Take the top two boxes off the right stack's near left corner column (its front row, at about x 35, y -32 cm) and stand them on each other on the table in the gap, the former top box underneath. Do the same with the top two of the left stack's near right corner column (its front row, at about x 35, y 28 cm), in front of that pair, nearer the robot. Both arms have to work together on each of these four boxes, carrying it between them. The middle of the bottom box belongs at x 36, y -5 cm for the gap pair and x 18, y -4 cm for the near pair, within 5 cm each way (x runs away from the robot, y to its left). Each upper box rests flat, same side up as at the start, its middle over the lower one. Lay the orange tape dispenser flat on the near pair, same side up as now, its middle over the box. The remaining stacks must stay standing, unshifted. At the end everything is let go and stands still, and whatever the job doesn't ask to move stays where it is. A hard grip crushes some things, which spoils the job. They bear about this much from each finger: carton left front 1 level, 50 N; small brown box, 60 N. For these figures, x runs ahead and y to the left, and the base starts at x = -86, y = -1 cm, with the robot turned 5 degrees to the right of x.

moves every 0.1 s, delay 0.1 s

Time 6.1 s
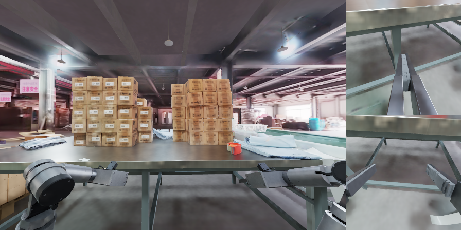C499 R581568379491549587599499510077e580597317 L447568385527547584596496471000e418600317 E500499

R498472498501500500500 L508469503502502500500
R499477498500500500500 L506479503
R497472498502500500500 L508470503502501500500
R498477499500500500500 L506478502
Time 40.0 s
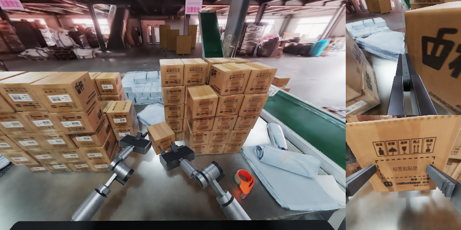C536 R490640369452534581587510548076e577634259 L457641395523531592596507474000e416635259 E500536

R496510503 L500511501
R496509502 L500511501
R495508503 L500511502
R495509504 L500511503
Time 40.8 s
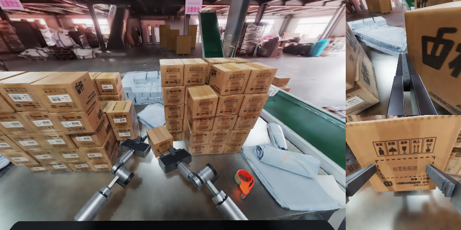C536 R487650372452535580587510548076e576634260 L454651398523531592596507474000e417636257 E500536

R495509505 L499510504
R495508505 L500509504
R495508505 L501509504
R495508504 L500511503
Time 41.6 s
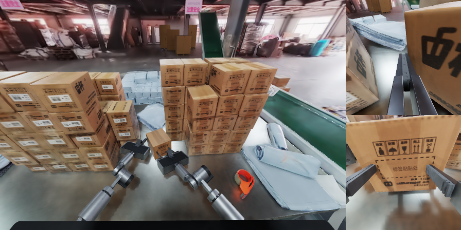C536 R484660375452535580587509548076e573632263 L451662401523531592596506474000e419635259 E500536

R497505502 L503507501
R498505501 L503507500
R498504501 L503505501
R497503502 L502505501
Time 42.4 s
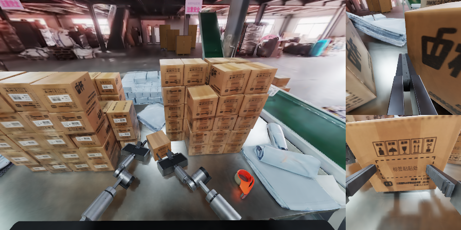C536 R484667376452535580587509548076e572631264 L451668402523531592596506474000e423634260 E500536

R499500501 L503503500
R499500501 L504502500
R498501500 L503502500
R498500500 L503503499
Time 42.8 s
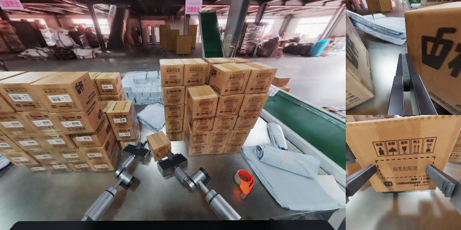C536 R484668376452535580587509548076e572631264 L451670402523531592596506474000e424634260 E500536

R498500501 L503503499
R498500501 L503502500
R498500500 L503502500
R498500500 L503503500
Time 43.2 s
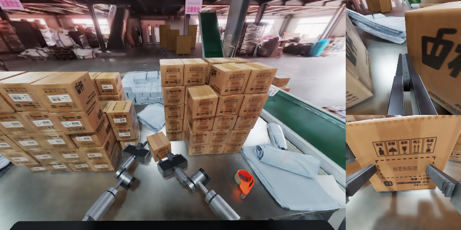C536 R484670376452535580587508549076e571631264 L451671402523530593596506474000e425633260 E500536

R498500501 L503503500
R498501501 L503503499
L503502499
R498497500 L503501499
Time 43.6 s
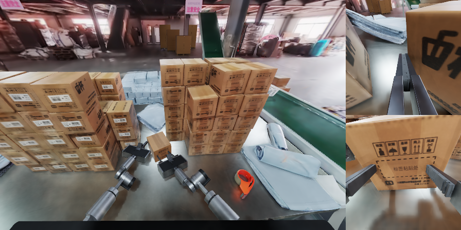C536 R484672376452535580587508549076e571631264 L451672402523529593596506474000e426633261 E500536

R498496500 L503500499
R498496500 L502500499
R498496500 L502501499
R498497501 L503501499
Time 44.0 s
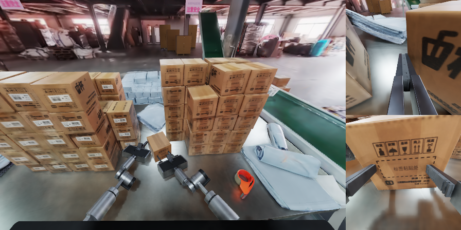C536 R484672376452535580587509549076e571631264 L451672402523529593596506474000e427633261 E500536

R499497501 L503501499
R498496500 L502500499
R498496500 L502500499
R498496501 L502501499
R498496501 L503501499
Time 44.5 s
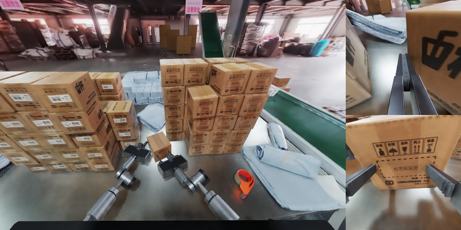C536 R484672376452535580587509549076e571631263 L451672402523529593596506474000e426633261 E500536

R500496499 L497500501
R501495498 L492499503
R502494498 L491498503
R503495497 L490495502
R503495495 L493491498
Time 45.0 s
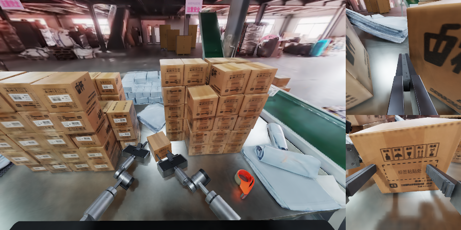C536 R483668376451533580586510549076e572632263 L450672403525530592596506472000e423633261 E500536

R503494494 L495489495
R503494494 L496489494
R503494494 L496489494
R503493494 L496489494
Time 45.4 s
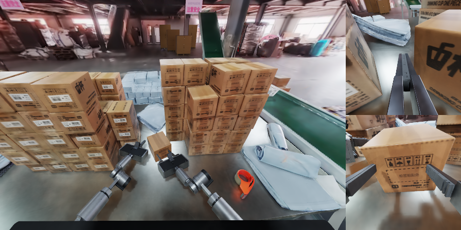C536 R484665374450533580586510549076e574633261 L448667401525530592596506472000e416635259 E500536

R502496496 L498492496
R508486491 L499477492
R515473485500501500500 L498459486500501499500
R521467488500503499500 L508456490500503499500
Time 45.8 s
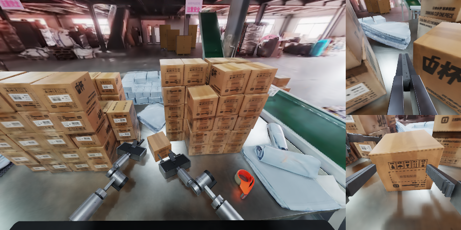C536 R487659370451533581587510549076e577634258 L447658398525530592596506472000e410636258 E500536

R524462493501504499500 L517457497500504499500
R525460497501505499500 L527459502501505499500
R527460501501505499500 L530460506502505498500
R527459502501505499500 L531461507501505498500
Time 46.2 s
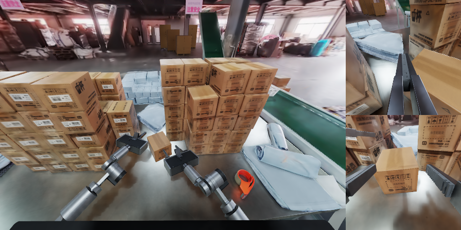C536 R497643368456532584590508544076e580636253 L455640397531528591594504466000e402634263 E500536

R527460501500505499500 L532460507501505499500
R526459501501505499500 L532460508502505498500
R526460501501505499500e490496503 L531460508502505498500
R526459501501505499500e488495506 L531460507501505499500
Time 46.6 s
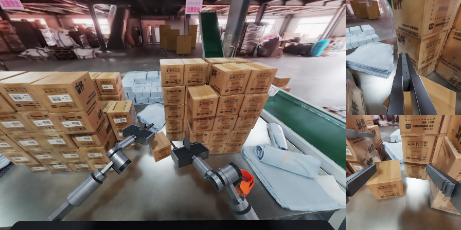C536 R510626368463532587593506537076e579636254 L469623400539526589591503459000e404629274 E500536

R525459501501506499500 L532459507501505499500
R525459502501506499500 L532459507502505498500
R526459502500505499500 L532459507502506498500
R526458502501505499500 L532460507501506498500
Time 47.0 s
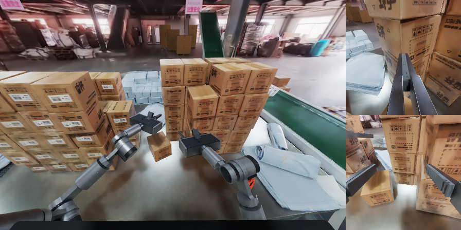C536 R521608369471532590596504529076e573633259 L483606403546523586588501452000e409621286 E500536

R526458501501505499500 L532460507501505498500
R526458501501505499500 L532459507502505498500
R526458502501505499500 L532459507502505498500
R525458502501505499500 L530460507501505499500
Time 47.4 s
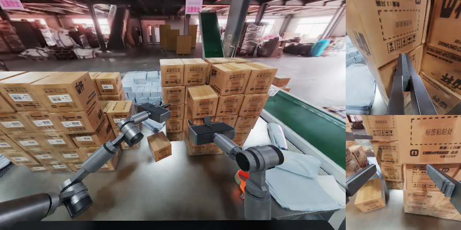C536 R533590370479531593598502521076e568627270 L497590406554520582584500445000e414611297 E500536

R524460501501505499500 L530461506501505499500
R518469501501503500500 L523469504502504499500
R513478501501502500500 L517478503501503499500
R506489500 L509489502
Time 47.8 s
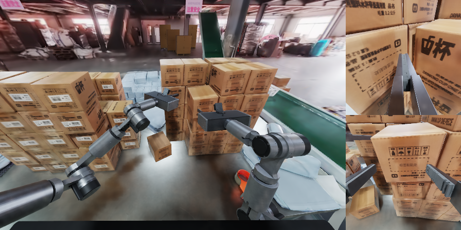C536 R542576371485530594599500515076e564619281 L508575409559518578580500440000e420600305 E500536

R501496500 L502496500
hold
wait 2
R500501504 L504501504
R500502507 L508502508
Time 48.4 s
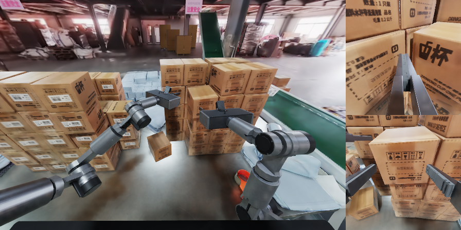C536 R543574371486530594599500515076e564618282 L510574409560518578579499439000e421598306 E500536

R500502508 L509502509
R501502508 L509500509
R501502508 L508501510
R500502507 L508501509
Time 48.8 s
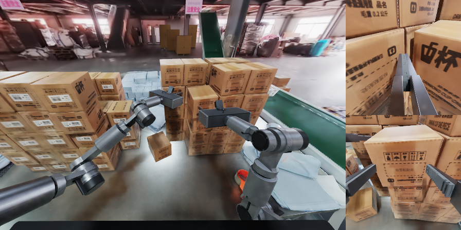C536 R543575374486530594599500515076e565618283 L514575413560518578579499439000e424595307 E500536

R500501504 L505500505
R500501504 L505499504
R500501506 L506501506
R500501506 L507500505
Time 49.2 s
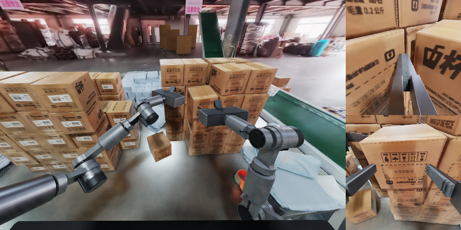C536 R543576377486530594599500515076e565618283 L516576416560518578579499439000e427593307 E500536

R500501505 L506500504
R500500504 L506500503
R500500504 L506500503
R500499504 L506500503
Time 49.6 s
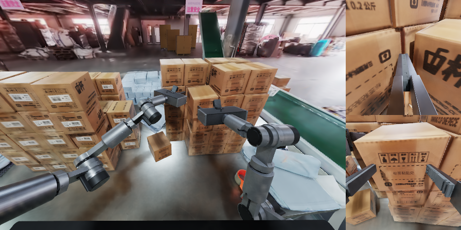C536 R543577379486531594599500515076e566618283 L519576418560518578579499439000e429591308 E500536

R500499503 L503499501
R500500503 L503499500
R500500504 L504499500
R500499504 L504499500
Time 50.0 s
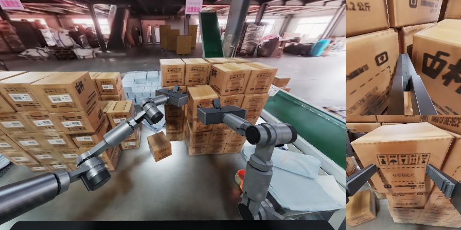C536 R543577380486531594599500515076e566618284 L521576419560518578579500439000e431590308 E500536

R499499504 L504500500
R499499504 L504500500
R499499502 L504500499
L504499497
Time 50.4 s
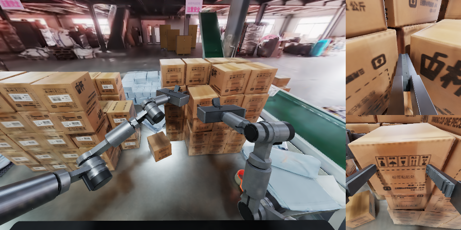C536 R543577382486530594599500514076e566618285 L522576419560518578580500439000e432589308 E500536

L504499497
R499500500 L504500497
R498500501 L504500496
L504499496
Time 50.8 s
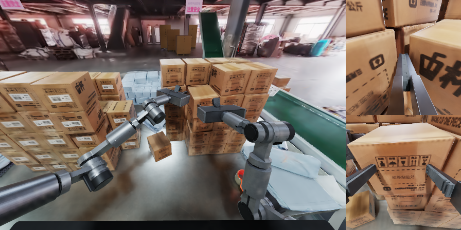C536 R543577382487531594599500514076e566618285 L522576419559518579580500440000e433590307 E500536

L504499497
L503500498
L502500498
L503499498
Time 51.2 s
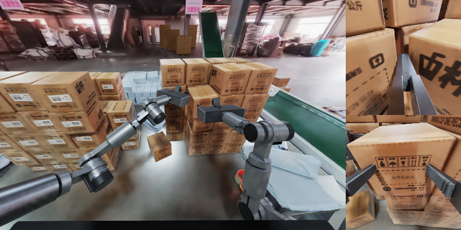C536 R543577382487531594599500514076e566617285 L522576419558518579581500441000e433590307 E500536

L503499498
L502499498
L503499498
L503499498
L503499498
R496496499 L500496497
R493493497 L497494495
R492492497 L495493495
R492492497 L495493495
R492492497 L495493495
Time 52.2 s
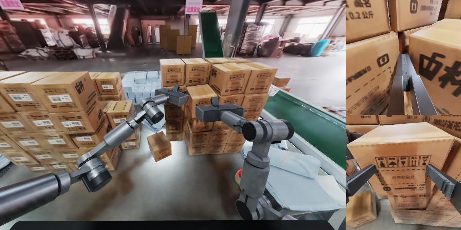C536 R541575381487531594599500514076e564616285 L519575417558519579581500441000e432591307 E500536

R491492497 L495493495
R494495499 L499496496
R498497500 L501498498
L502499498
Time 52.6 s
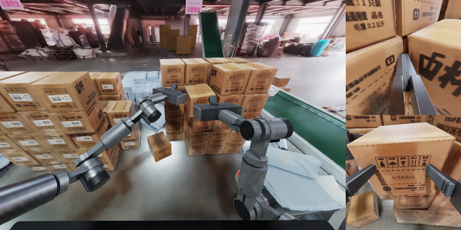C536 R538573380487531594599500514076e562614286 L517573416558519579581500441000e430591308 E500536

L503498498
L503499498
L503499498
L503498498
L503498498
R495498499 L497498496
R490499497 L492498494501499500500
R488499496500498501500 L491499494
R489498497 L491500493500499500500
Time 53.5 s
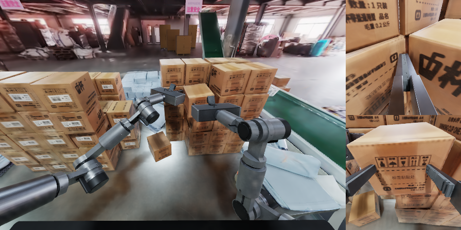C536 R536573379486531594599500515076e561614285 L514573415557518580581500442000e428593307 E500536

R488498497500498500500 L490499493
R488498496 L490499493500500500500
R489498496501498501500 L490499493500499500500
R489498497 L491499494
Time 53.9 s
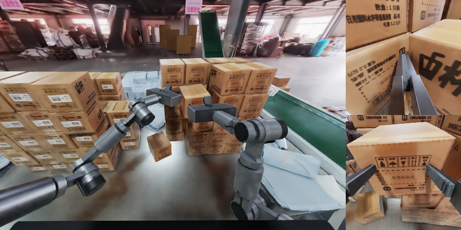C536 R531573377484531593599501517076e559614284 L509573413555519581583500444000e425597306 E500536

R488499497 L491499493500499501500
R488498496500498500500 L490499493
R488498496 L490499493
R488498497500498500500 L491499493500499500500
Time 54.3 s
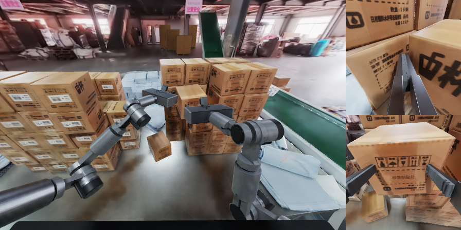C536 R526573375481531593598502519076e557614283 L503572410553519583584501446000e422599305 E500536

R489498497 L491500494
R489498496500498501500 L491499493
R488498496 L491499493500499500500
R488498497 L490499494
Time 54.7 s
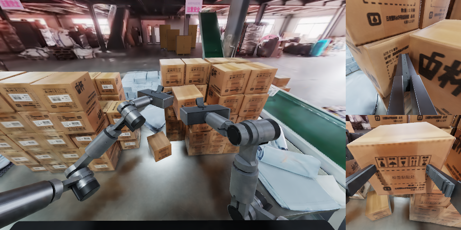C536 R522573374479532592598502521076e555613282 L498572408551519584585501448000e419602304 E500536

R488498497501498500500 L490499493500500501500
R488498496 L491499493500500501500
R489499496500498501500 L491500493500499500500
R489499497e502499503 L491501493
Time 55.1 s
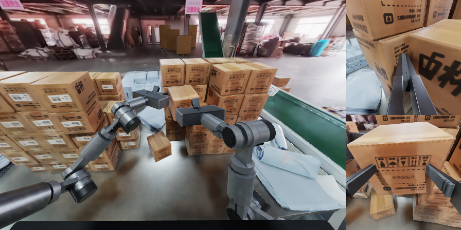C536 R517573372477532592597503523076e554613281 L492572406549520585586501450000e416603303 E500536

R489500497500498500500e503500503 L491501494500499500500
R489501497 L491501494
R489502497501498500500 L491503494499499500500
R489502497501497501500 L491504494
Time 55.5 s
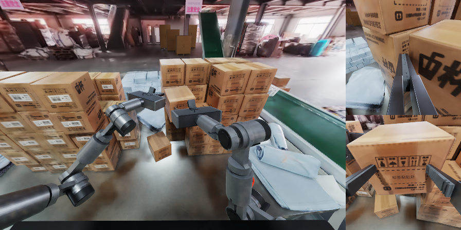C536 R512574370475532591597503526076e554613281 L487573404547520586588501452000e413606301 E500536

R489503498 L491505494500499500500
R489504498500498500500 L491506494
R490505498e505502502 L492507494500499500500
R491505499500498500500e507503502 L493507495
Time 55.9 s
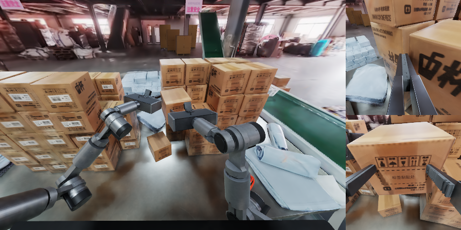C536 R508576369472532591596504528076e554614279 L482575402544521587589501455000e411609299 E500536

R492506499500497500500 L494508495500499500500
R492507499 L493508495
R492508500501498500500 L494510496500499500500
R493508500501497500500 L495510496500498500500
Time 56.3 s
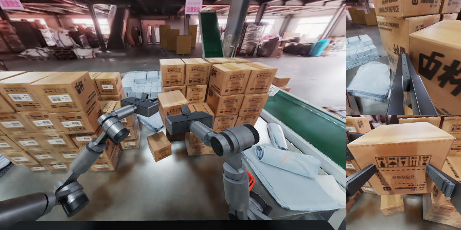C536 R505580368469532590595504531076e556616279 L477579400542521589590501457000e409612296 E500536

R494509500 L495510496
R494509500500498500500 L496510497500499500500
R493509500 L496510497
R494509500500498500500 L496511496500499500500
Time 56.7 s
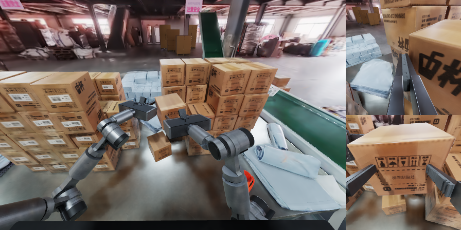C536 R503583368467532589594504534076e558618277 L474583399539521590592501460000e409616293 E500536

R494509500501497500500 L496511496
R494509500 L496510496500499500500
R494509500500498501500 L496510496
R493509500500497501500 L496511496500499500500
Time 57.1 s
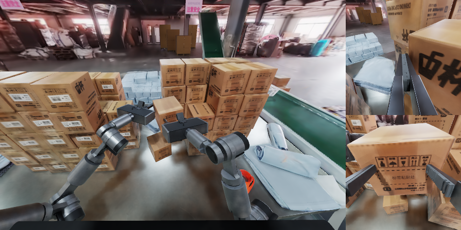C536 R500589368464532588593504537076e560621275 L470588398536521591593502463000e407620289 E500536

R493509500 L496511497
R494509500500498500500 L496510497500499500500
R494509500 L496510496
R494509500501498500500 L496511496500499500500
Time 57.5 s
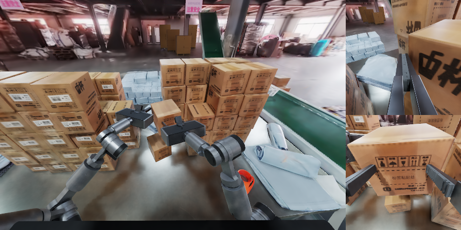C536 R497593368461532586592504540076e562623273 L467593397533521592594502466000e407623285 E500536

R494509501501497500500 L496511497
R494509501 L497511497500499500500
R494509501500498500500 L497510498
R494509501 L496510498500499499500
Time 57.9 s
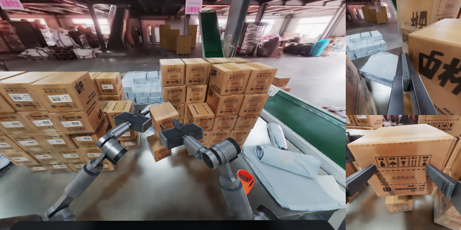C536 R495598368459532585591504542076e564625272 L464598396531521593595502468000e406626280 E500536

R494510501501498500500 L496511498
R494510501 L497511498500500500500
R494509502500498500500 L497511498500499500500
R494509502 L497511499
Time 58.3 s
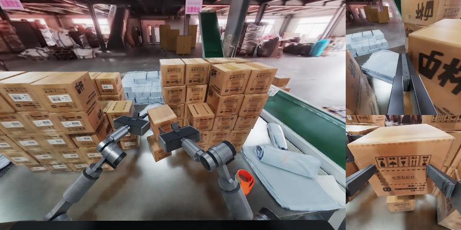C536 R493603369457532584589504544076e566627270 L461603396528521593596502471000e405628277 E500536

R494510502 L498511499
R494510502501498501500 L498512499501500500500
R494509502 L498512500
R495509503 L498512501500500500500
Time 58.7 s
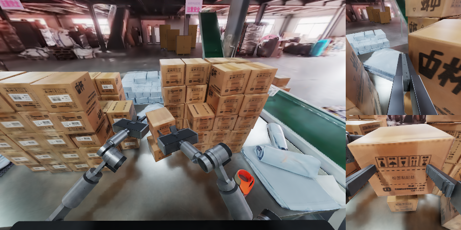C536 R490608369455532583589504546076e568628270 L458608396527521594596502472000e405630273 E500536

R495509503 L498511501
R495509503500499500500 L499511501500500500500
R495510504 L499511502
R495510505 L499511503
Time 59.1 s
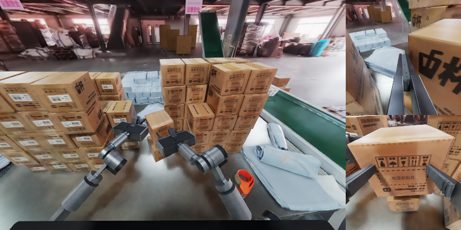C536 R488613371454532583588504547076e569628269 L456614397526521594596502473000e404631270 E500536

R495509505 L500511503
R496509505 L500511503
R496509505 L500510504
R495509505 L500510504
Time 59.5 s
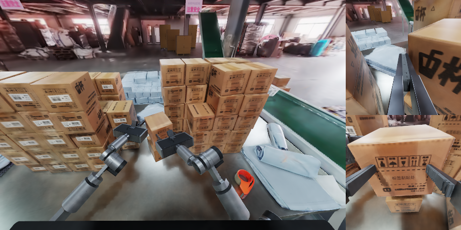C536 R487618373454532583588504547076e569629269 L454619399525521594596502473000e404632268 E500536

R496509506 L500510504
R496509505 L500511504
R496509504 L501511503
R497509504 L502510503
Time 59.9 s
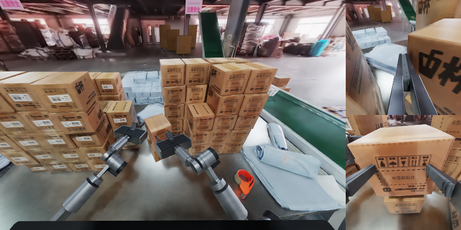C536 R485623375454532583588504547076e570629269 L453624401526521594596502473000e404632268 E500536

R498504503 L502506501
R498504502 L502505500
R498506502 L502507501
R498505502 L503507501
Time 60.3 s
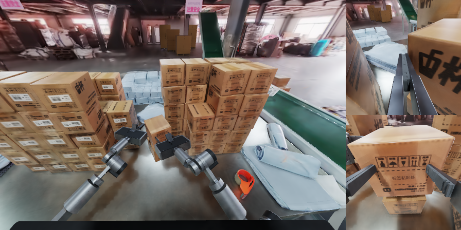C536 R485627376454532583588503547076e570629269 L452628402526521594596502473000e404633267 E500536

R498504502 L503506500
R498505501 L503506500
R499505501 L503506500
R499503501 L503504499
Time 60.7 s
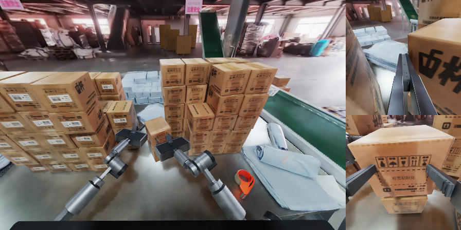C536 R484630377454533583588503547076e570629268 L452631403526522594596502473000e405633266 E500536

R499502500 L504503499
R499502500 L504503499
R499502501 L504503499
R499502501 L504503499
